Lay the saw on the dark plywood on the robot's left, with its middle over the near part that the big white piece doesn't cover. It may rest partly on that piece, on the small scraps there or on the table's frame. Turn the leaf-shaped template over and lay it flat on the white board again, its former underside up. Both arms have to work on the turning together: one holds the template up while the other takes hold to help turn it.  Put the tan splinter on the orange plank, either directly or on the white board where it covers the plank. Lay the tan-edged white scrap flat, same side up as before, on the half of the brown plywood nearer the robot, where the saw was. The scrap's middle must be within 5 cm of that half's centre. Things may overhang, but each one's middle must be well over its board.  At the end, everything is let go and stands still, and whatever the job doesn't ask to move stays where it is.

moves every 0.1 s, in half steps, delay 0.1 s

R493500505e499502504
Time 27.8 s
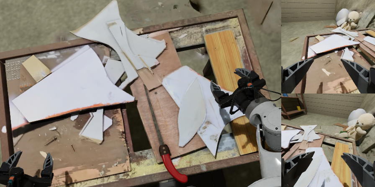C576 R568756329464556574588495547079e589710203 L426760271506559581600499493079e460694154

R470500517501500506500e501508516
R439500531499498514500e502514533
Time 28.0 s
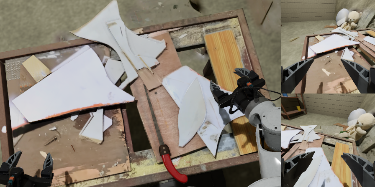C576 R567756330463556574589496546079e589710204 L426760271506559581600499493079e460694154

R412500542496496520500e502520551
R389500550494496521500e503522568
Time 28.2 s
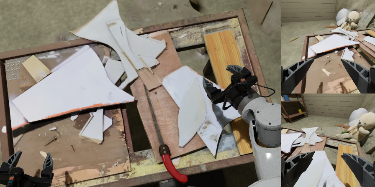C576 R560756333460554574588502547079e589712208 L426760271506559581600499493079e460694154

R370502551492492519500e503522580
R360506542489488516500e503518590
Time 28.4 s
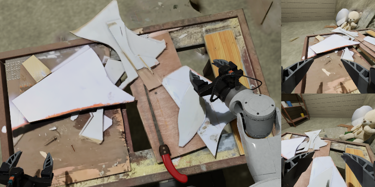C576 R545757339453553571587512548079e589714217 L426760271506559581600499493079e460694154

R357512534486488511500e502512598
R364520521481486503500e503506602
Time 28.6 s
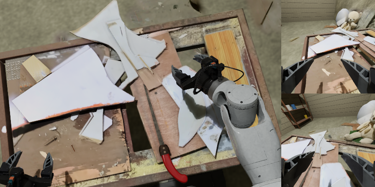C576 R534758342449554567585518549079e589716224 L426760271506559581600499493079e460694154

R378530507479484494500e502498604
R404538500481484484500e503490602
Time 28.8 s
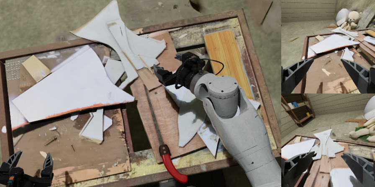C576 R520761343446559560583522551079e590716234 L426760271506559581600499493079e460694154

R434548493482484476500e504482598
R463552491483484470500e505476593
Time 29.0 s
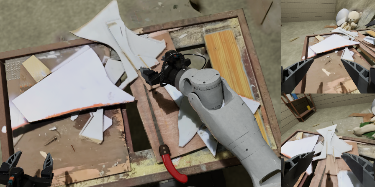C576 R512766342447567553581522554079e590715244 L426760271506559581600499493079e460694154

R493554493486488467500e507470583
R516548499488492465500e506468573
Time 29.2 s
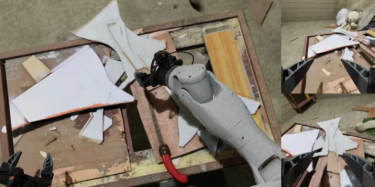C576 R509773340454577544581515557079e590712255 L426760271506559581600499493079e460694154

R532544502490494468500e505470560
R538532505495494473500e505474548
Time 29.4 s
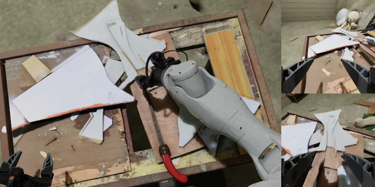C576 R511777340461583541581510558079e591709260 L426760271506559581600499493079e460694154

R538524505496496477500e506478534
R526512505499498485500e502486521
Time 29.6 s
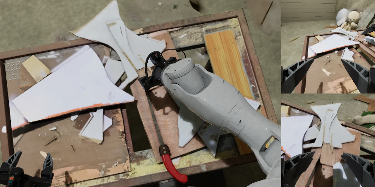C576 R514780340468587538580503559079e591707264 L426760271506559581600499493079e460694154

R511504506499500494500e500494510
R506502501
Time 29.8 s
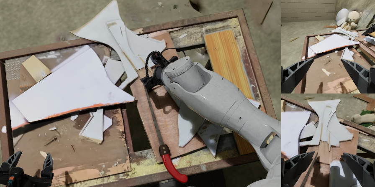C576 R516781341471588538580500560079e591706266 L426760271506559581600499493079e460694154

hold
hold
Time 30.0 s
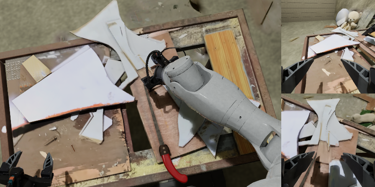C576 R517781341472588538580500560079e591706266 L426760271506559581600499493079e460694154

hold
R495524507500500500460
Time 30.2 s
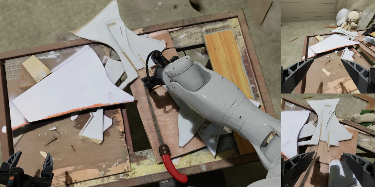C576 R517781341472588538580500560079e591706266 L426760271506559581600499493079e460694154

R491548515500500500460
R490552512500500500461
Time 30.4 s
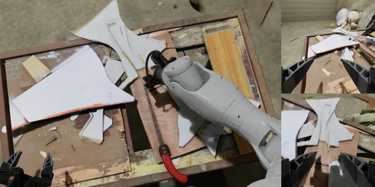C576 R516784342472588538580500559056e590706267 L426760271506559581600499493079e460694154

R491542513500500500480
R494530509500500498492e484494519
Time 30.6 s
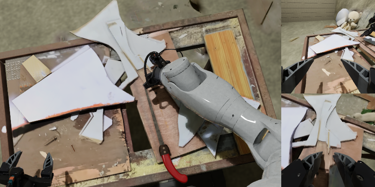C576 R515789343472588538580500559031e587706268 L426760271506559581600499493079e460694154

R497522507e488494518
R497514507
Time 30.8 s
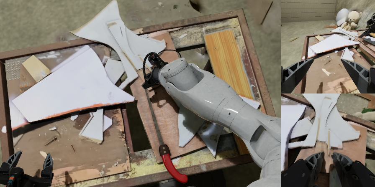C576 R515792344472588538581500559027e586706270 L426760271506559581600499493079e460694154

R497510504
R498504502
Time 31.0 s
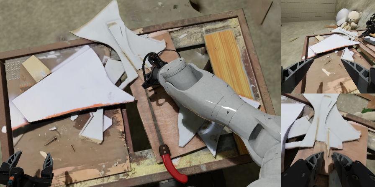C576 R515793344473588538581500559027e585706271 L426760271506559581600499493079e460694154

hold
hold
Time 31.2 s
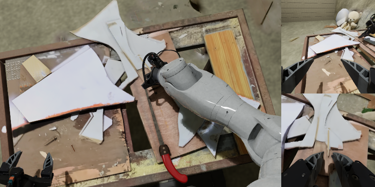C576 R515794344473588538581499559027e585706271 L426760271506559581600499493079e460694154

hold
R498502500500498502473
R498502500500498502473
